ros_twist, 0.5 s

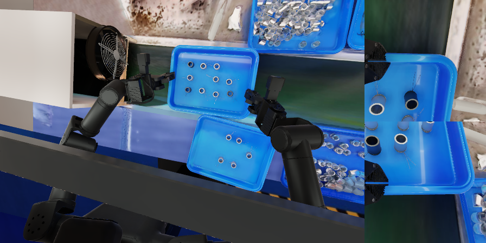R 459 -385 81, 36 28 -89, -8 -94 -33, 4. L 534 -30 72, 32 -32 -89, -8 -95 31, 3. Camera 453 -329 977, -15 26 -95, 2 -96 -27

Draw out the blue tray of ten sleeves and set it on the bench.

right_twist: {linear: {x: -0.001, y: 0.000, z: 0.008}, angular: {x: 0.00, y: 0.00, z: 0.00}}
right_gripper: {position: 0.000}
left_twist: {linear: {x: -0.001, y: 0.001, z: 0.008}, angular: {x: 0.00, y: 0.00, z: 0.00}}
left_gripper: {position: 0.000}
